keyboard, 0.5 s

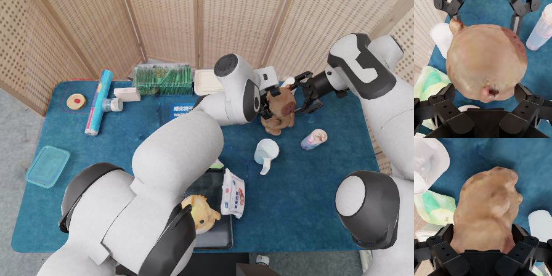R 329 742 428, -56 83 -5, 14 4 -99, 85. L 233 738 413, 55 82 13, 17 4 -98, 85. Camera 873, 1 94 35, 100 -1 0

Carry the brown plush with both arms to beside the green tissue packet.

R> d29 r19 w2 L> a30 r19 s5 x1
